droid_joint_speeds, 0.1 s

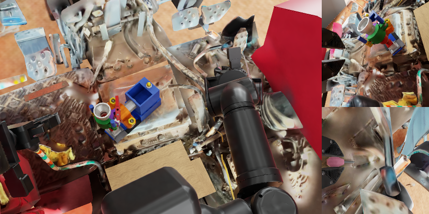R joints 87 -166 22 -72 164 -29 26, 592 -513 22, 70 -14 -70, -20 -98 0, 19. L joints 0 159 -1 -131 -19 -9 17, 441 151 378, 50 -50 -71, 34 87 -37, 21. Camera 7 4 1167, 41 -16 -90, -38 -93 0

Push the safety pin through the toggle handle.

[-0.30, -0.04, 0.08, -0.37, 0.04, -0.04, 0.04, 1.00, 0.00, 0.00, 0.00, 0.00, 0.00, 0.00, 0.00, 0.79]
